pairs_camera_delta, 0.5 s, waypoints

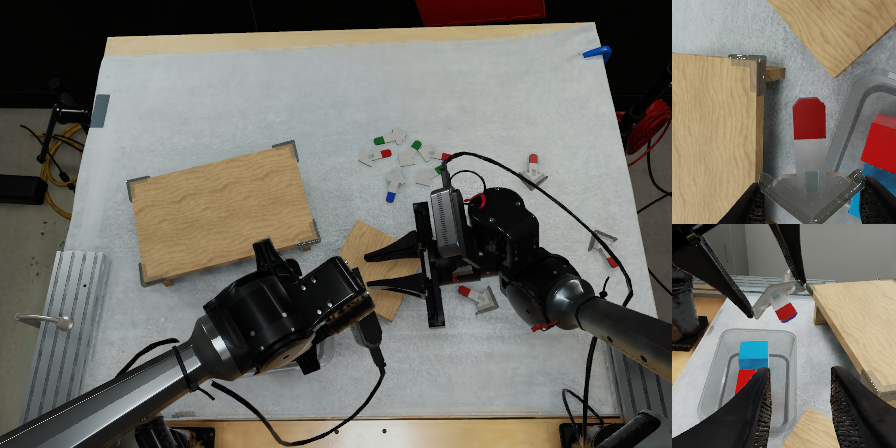R 51 59 713, -97 15 19, -8 -94 33, 29. L -58 85 696, -5 -9 99, 35 93 10, 44. Camera 837, -2 -36 -93

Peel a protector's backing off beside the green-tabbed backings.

R: position x=-61 y=+7 z=-4 rotation rx=+22.5 ry=-17.7 rz=-12.4 grip=+1 | L: position x=+0 y=+0 z=+0 rotation rx=+0.0 ry=+0.1 rz=-0.1 grip=-44
